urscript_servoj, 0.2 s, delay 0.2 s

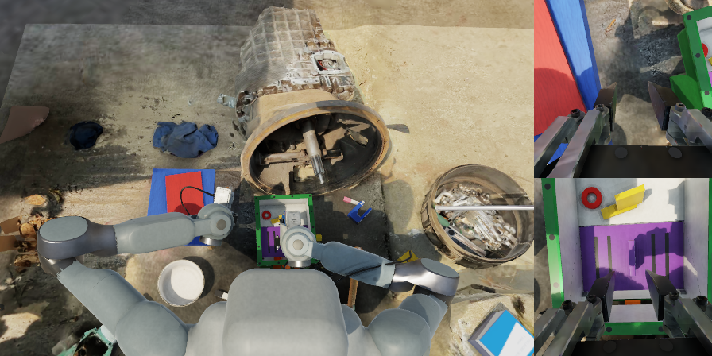R joints -31 58 -43 111 112 -21 80, 345 -32 199, 26 7 -96, 8 -100 -5, 34. L joints -9 -38 76 -116 -122 19 -63, 417 169 253, 36 2 -93, -18 -98 -9, 33. Camera 7 17 1583, 38 1 -93, 2 -100 -1
servoj([-0.5358, 1.0114, -0.7504, 1.9443, 1.9507, -0.3669, 1.3906]) # right
rq_move(170) # right
servoj([-0.1499, -0.6697, 1.3298, -2.0221, -2.1271, 0.3240, -1.0921]) # left
rq_move(171) # left

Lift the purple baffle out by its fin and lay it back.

servoj([-0.5398, 1.0301, -0.7665, 1.8572, 1.9157, -0.3796, 1.3216]) # right
rq_move(169) # left
